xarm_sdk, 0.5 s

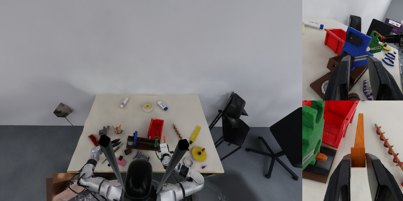R 312 -139 135, 90 0 -44, 13 -95 27, 16. L 307 202 172, 50 -86 2, -83 -47 30, 22. Camera -49 -47 1061, 65 3 -76, 6 -100 1
right.set_servo_cartesian([312.2, -139.4, 135.2, 148.3, -58.9, 35.6])
right.set_gripper_position(160)
left.set_servo_cartesian([307.4, 202.0, 172.3, 86.8, -72.2, 33.2])
left.set_gripper_position(222)

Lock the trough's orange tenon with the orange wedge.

right.set_servo_cartesian([332.1, -98.7, 198.1, 132.4, -63.6, 63.2])
right.set_gripper_position(0)
left.set_servo_cartesian([321.7, 154.4, 201.4, 62.1, -60.3, 51.6])
left.set_gripper_position(220)
